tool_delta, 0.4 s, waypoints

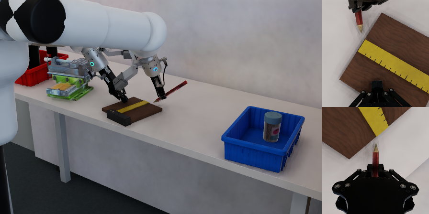R 9 564 1391, 25 82 52, -24 -47 85, 11. L -121 588 1396, 55 83 -10, -19 1 -98, 0. Camera 609, 0 40 92, 100 0 0

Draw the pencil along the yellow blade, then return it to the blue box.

R495501492500500500489 L490503505499498499500
